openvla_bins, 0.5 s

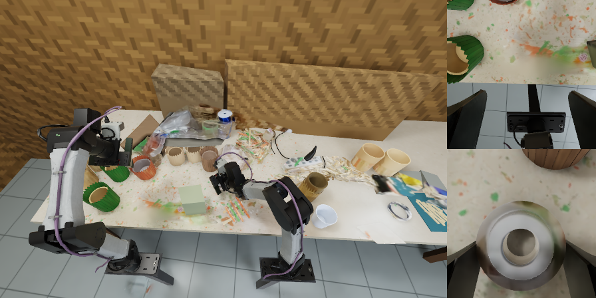R -16 174 981, -53 -7 85, 76 -48 44, 80. L -392 56 706, 0 20 98, 100 3 -1, 87. Camera 903, 1 -65 -76

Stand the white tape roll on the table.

126 118 123 131 127 129 255 128 128 128 128 128 128 255
